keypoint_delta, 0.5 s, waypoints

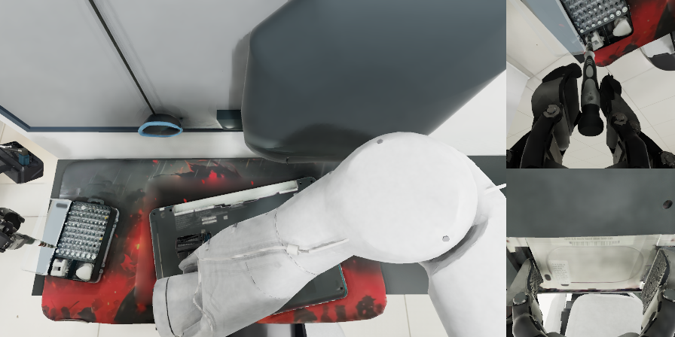R -78 744 -22, 0 100 -1, 98 0 21, 102. L -389 562 78, 4 100 -7, 83 -8 -55, 16. Camera 760, -1 94 33, 100 1 0

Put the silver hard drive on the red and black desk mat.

R500497499539500508460500491 L500500500486501509513499491
